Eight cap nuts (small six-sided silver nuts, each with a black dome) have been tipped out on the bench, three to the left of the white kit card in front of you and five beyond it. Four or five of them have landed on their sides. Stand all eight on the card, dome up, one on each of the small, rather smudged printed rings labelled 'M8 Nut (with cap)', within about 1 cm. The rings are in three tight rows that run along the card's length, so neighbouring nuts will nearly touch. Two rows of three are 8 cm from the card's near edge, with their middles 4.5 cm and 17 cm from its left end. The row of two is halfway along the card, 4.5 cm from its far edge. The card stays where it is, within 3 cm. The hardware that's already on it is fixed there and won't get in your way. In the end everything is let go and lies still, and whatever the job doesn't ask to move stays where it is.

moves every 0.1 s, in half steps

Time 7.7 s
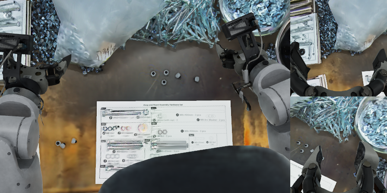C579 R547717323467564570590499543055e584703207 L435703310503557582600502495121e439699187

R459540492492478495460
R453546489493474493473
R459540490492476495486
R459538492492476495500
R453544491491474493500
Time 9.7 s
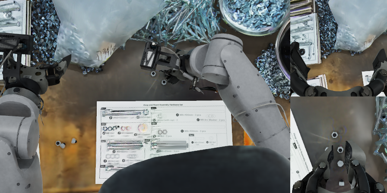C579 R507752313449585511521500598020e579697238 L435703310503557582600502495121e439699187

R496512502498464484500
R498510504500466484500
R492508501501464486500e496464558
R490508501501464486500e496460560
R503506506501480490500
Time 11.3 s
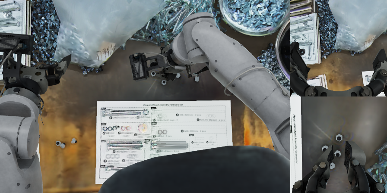C579 R505755312463593493481500598020e579684258 L435703310503557582600502495121e439699187

hold
hold
hold
R492508499
R482514494
R481514492500498500500
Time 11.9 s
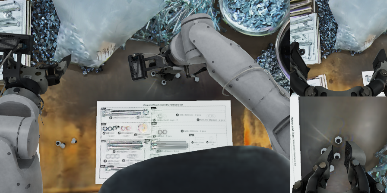C579 R503757312463593493481499598020e578684259 L435703310503557582600502495121e439699187

R485510492e502482518
R492516495e506476521
R508524503
R506520503
R500512498
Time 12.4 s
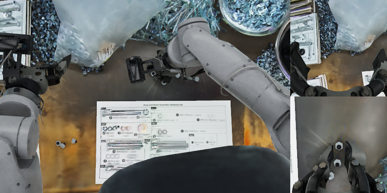C579 R502761312463593493481500598020e578681261 L435703310503557582600502495121e439699187

R496506498500498500488e503486512
R498504498500498500488e505486511
R506500503502500496493
hold
hold
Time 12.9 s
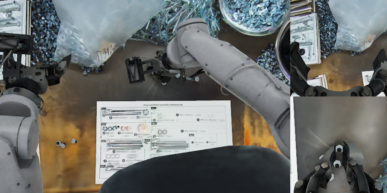C579 R502761312464593494481499598011e578680262 L435703310503557582600502495121e439699187

hold
R498478498500498500504
R498456498
R498464504
R497486506e509488509
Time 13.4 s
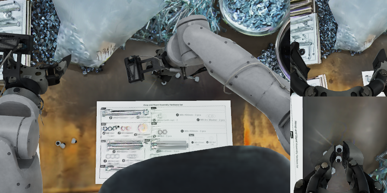C579 R501756311463593493480500598011e580679263 L435703310503557582600502495121e439699187

Re505490507
R502498504
R502496504
R500498502
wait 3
R503488474
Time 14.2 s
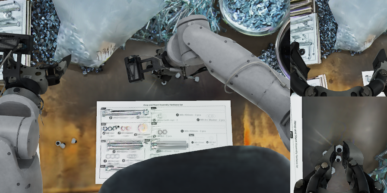C579 R502755311464593493480499598011e582678263 L435703310503557582600502495121e439699187

R507478446
R509484429
R511492427
R512496423498498502500e548500481
R509500447e533494491
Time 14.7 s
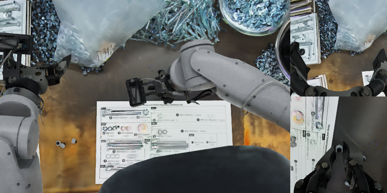C579 R503752294463593493480499598011e593679258 L435703310503557582600502495121e439699187

R513508451
R509510447500498498500
R510514445
R506514456
R506514462500498500500
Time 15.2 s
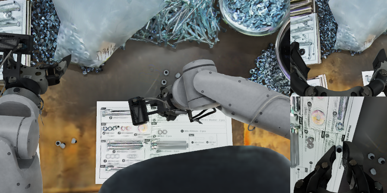C579 R505754284464593493479499598011e597680255 L435703310503557582600502495121e439699187

R505510472
R504510480
R504510484
R503516486
R501518494
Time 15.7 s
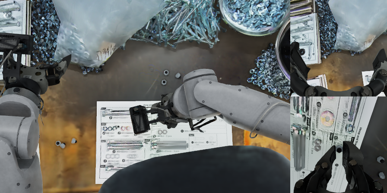C579 R505756280463593493478499598011e599681253 L435703310503557582600502495121e439699187

R502518498
R502512498
R502514498
R500516498
R502518496
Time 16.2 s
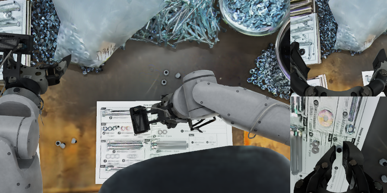C579 R505759280463593493478499598011e598682253 L435703310503557582600502495121e439699187

R502512496
R502506498
hold
hold
R502504498
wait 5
R500500500500500500514
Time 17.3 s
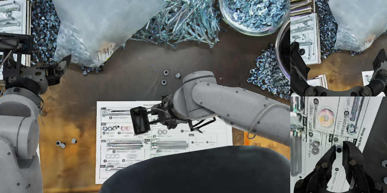C579 R505760279463593492478499598013e598682253 L435703310503557582600502495121e439699187

R500498500500500500509
R500482500500498500505
R500466500
R502462522502496502500
R506470539502494502500
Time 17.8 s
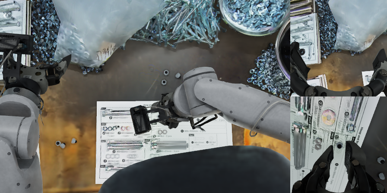C579 R506755280463593490475500597021e598680254 L435703310503557582600502495121e439699187

R514476562502494500500
R519478572502494500500
R511484553
R511490551502498500500
R514492562500494500500
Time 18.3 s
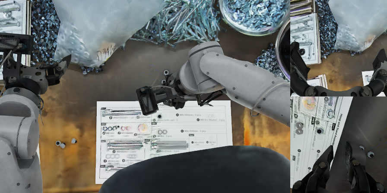C579 R509752293464593488469500595021e597676259 L435703310503557582600502495121e439699187

R511490553e491472529
R509494551502500500500e489470529
R517500554502494498500
R517500554
R508500541500496500500
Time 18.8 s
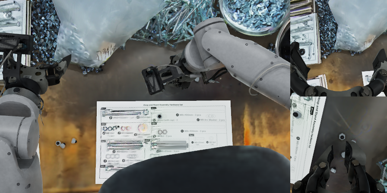C579 R513752305465593487465500594021e593671264 L435703310503557582600502495121e439699187

R505502535e484472524
R503500526502498500500e489466525
R508500523504494498500
R506500521502494498500
R504502519500494500500
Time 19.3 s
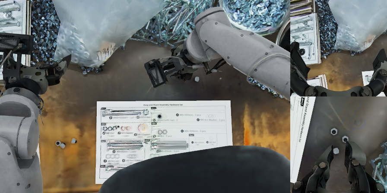C579 R513753310465592486461500592021e590667269 L435703310503557582600502495121e439699187

R502502516500494500500e485464525
R507500513
R507498515502496498500
R503500514502494500500
R503500512
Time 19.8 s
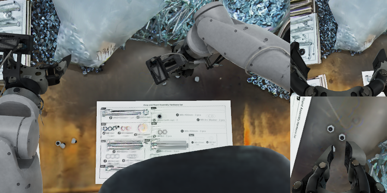C579 R514754313466593484457500590021e587661272 L435703310503557582600502495121e439699187

R503502510
R503504512500496500500e482474516
R503502508e482468516
R505498513
R501498506
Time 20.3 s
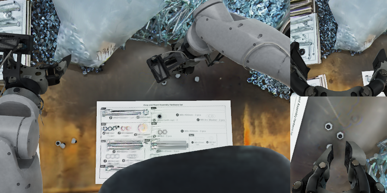C579 R515754314466593483455500589021e584658274 L435703310503557582600502495121e439699187

R500498504
R500498504
R500498504
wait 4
R488510495
R479520490
R479522486
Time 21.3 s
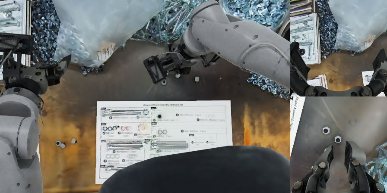C579 R512756314466593484455499589021e582658275 L435703310503557582600502495121e439699187

R485518488e477490508
R493520493e477488508
R504524500
R502520500
R500514496
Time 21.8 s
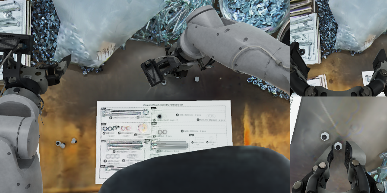C579 R511761313466593484455499589021e578658275 L435703310503557582600502495121e439699187

R498508496500498500487e489492505
R500504498500500500487e491490505
R502502498500498498493
hold
hold
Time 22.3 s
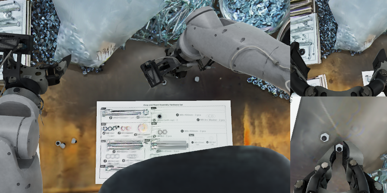C579 R511761313466593484455499589011e577657276 L435703310503557582600502495121e439699187

hold
R500480498500500500505
R502458498
R500464502
R498484504
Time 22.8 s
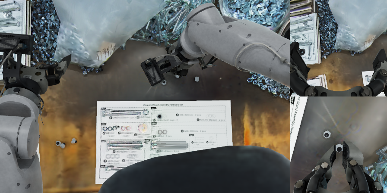C579 R511756313466593484455499589011e579654277 L435703310503557582600502495121e439699187

R498496498
hold
hold
hold
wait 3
R500492484500508500500
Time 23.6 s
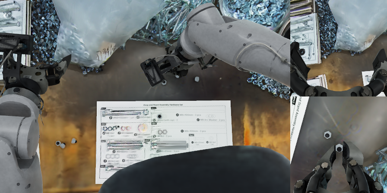C579 R511756312466593485456499590011e581653276 L435703310503557582600502495121e439699187

R499484466500514500500
R500480444498516500500
R499482434498520500500
R501488452500512502500
R501494450500512502500
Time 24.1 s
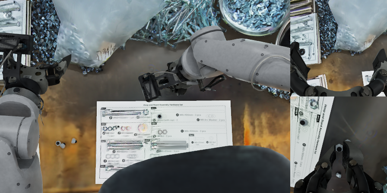C579 R510752300464593490470499595011e591651274 L435703310503557582600502495121e439699187

R502498442500520500500
R499498448498510500500
R501506448498510500500
R499510446500516500500
R502512444496512500500
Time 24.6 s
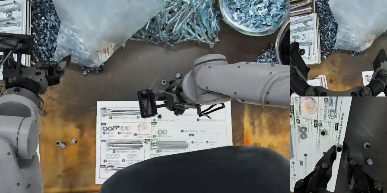C579 R510753288463593495483499599011e598652272 L435703310503557582600502495121e439699187

R502512456496514500500
R501514466500520500500
R501510470498512500500
R502510476498508500500
R502512484500514500500
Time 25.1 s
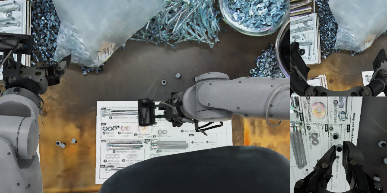C579 R510755281462593500497499600011e600655270 L435703310503557582600502495121e439699187

R501516486498508498500
R501516490
R500516498e499516494
R502514500e501514494
R502512500
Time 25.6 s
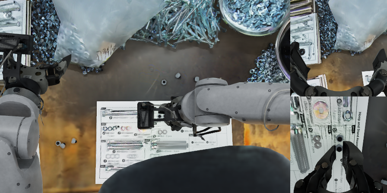C579 R510758280463593500499500600011e600658269 L435703310503557582600502495121e439699187

R502514502
R502516500
R502512500
R502506500
hold
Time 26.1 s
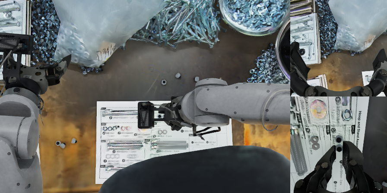C579 R510760280463593500499500600011e599658268 L435703310503557582600502495121e439699187

hold
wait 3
R500502498500500500514
R500500498500500500509
R500484500502502502505
R500466500504506504500
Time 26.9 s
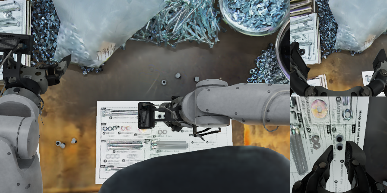C579 R510758280462593501500499600021e601658268 L435703310503557582600502495121e439699187

R508464519507512509500
R519470536509518513500
R531478551511520513500
R536480560511518511500
R528488543507512507500
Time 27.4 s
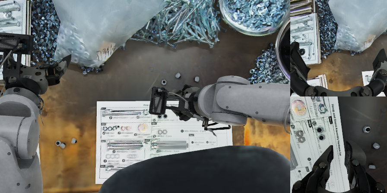C579 R515753289455588513513492599021e609655264 L435703310503557582600502495121e439699187

R528492547507514507500e526504478
R529494553509516509500
R530498545507514507500
R525502535509514507500
R519500532511516507500
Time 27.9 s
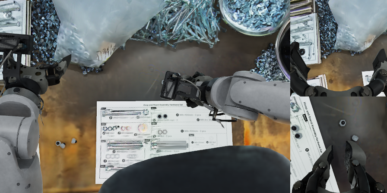C579 R520751300451583525525486596021e614656260 L435703310503557582600502495121e439699187

R516504518506512505500
R509502513507512507500
R510500517511516507500
R509502511513518507500
R505500509513516509500
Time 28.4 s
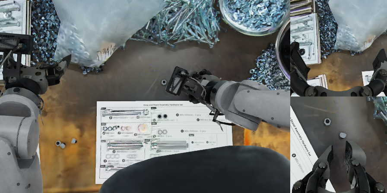C579 R524752305450576541540478589021e616658256 L435703310503557582600502495121e439699187

R502502500505508507500
R504502502508510505500
R505498511514514505500
R502502500506508505500
R502504500504506504500
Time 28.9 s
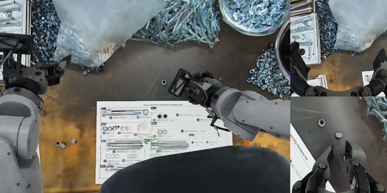C579 R525752306451571550548474584021e617661254 L435703310503557582600502495121e439699187

R505502511510510503500
R505504507506506501500
hold
hold
hold
R481508514
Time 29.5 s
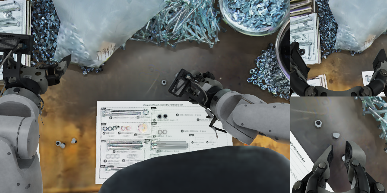C579 R525753307452569555552472581021e617662254 L435703310503557582600502495121e439699187

R463520525
R470514515
R479510510
R481510512
R485516509
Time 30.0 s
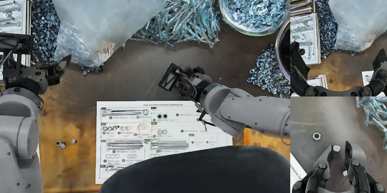C579 R519757312452569555552471581021e610666257 L435703310503557582600502495121e439699187

R494522501
R500522498
R500514498
R498508498500502500487
R500504498500502500487
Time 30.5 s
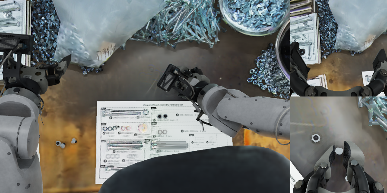C579 R519760312453568556552471580014e608668258 L435703310503557582600502495121e439699187

R500504496498500500493
R501504494498500500495
R501504494498500500495
R503504494498500500495
R502482496
R500460496
R498462504
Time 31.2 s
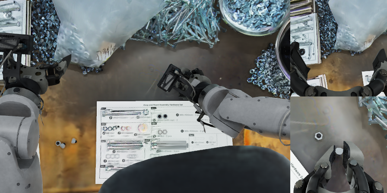C579 R519756311453570554552472581013e610666257 L435703310503557582600502495121e439699187

R497478508
R499492506
R497492506
R497492506
R497492506
R498494504
R500496502
